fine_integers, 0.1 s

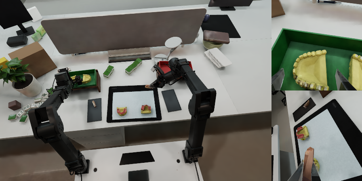R 393 -131 170, -3 82 -57, 80 -33 -51, 14. L 522 400 121, 77 18 -61, 23 -97 0, 76. Camera -86 -1 887, 53 -3 -84, -9 -100 -2
39321,-13052,16964,-19851,-10032,-4903,1360,52206,40012,12135,-27105,-3094,-13405,7624

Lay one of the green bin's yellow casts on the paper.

39324,-13054,16964,-19852,-10013,-4904,960,53262,40332,10393,-27097,-3276,-13465,7700
